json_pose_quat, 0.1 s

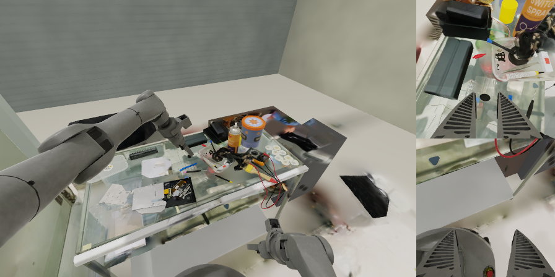R 331 -226 -191, 33 0 -95, 0 -100 0, 119. L 693 124 48, 25 -33 -91, -79 -61 0, 45. Base. Camera 52 24 655, 78 0 -63, 0 -100 1
{"right": {"position": [0.331, -0.226, -0.191], "rotation": [0.001, -0.986, 0.000, -0.165], "gripper": 0.119}, "left": {"position": [0.693, 0.124, 0.048], "rotation": [0.094, 0.878, -0.430, 0.187], "gripper": 0.045}, "base": [0.000, 0.000, 0.000]}

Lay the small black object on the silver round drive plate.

{"left": {"position": [0.694, 0.123, 0.046], "gripper": 0.046}}
